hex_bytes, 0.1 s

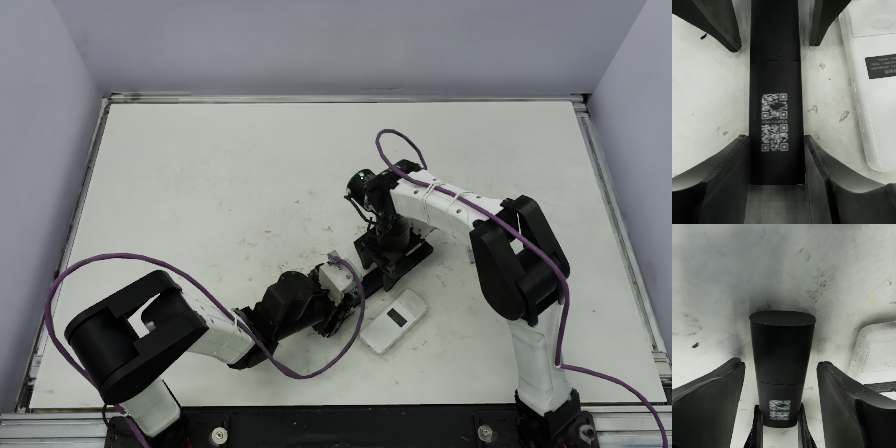R 83 925 445, 11 99 -2, 63 -9 -78, 53. L 12 928 388, 70 46 54, 61 0 -79, 40. Camera 947, 0 86 51, 100 0 0

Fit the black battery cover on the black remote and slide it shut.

8038087D68137EA7FF68184580380A80083E803BC2
